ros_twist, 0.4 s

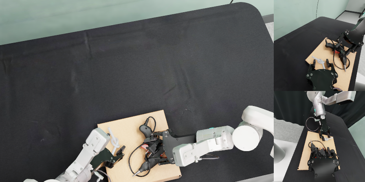R 354 -40 93, 15 85 -50, 93 5 36, 46. L 397 63 61, 52 -63 -58, -77 -64 0, 50. Camera 173 42 976, 37 -8 -92, -21 -98 0

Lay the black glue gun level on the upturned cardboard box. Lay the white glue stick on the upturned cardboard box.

right_twist: {linear: {x: 0.000, y: -0.001, z: 0.000}, angular: {x: 0.00, y: 0.00, z: 0.00}}
right_gripper: {position: 0.047}
left_twist: {linear: {x: 0.000, y: 0.003, z: -0.001}, angular: {x: 0.00, y: -0.01, z: 0.00}}
left_gripper: {position: 0.051}
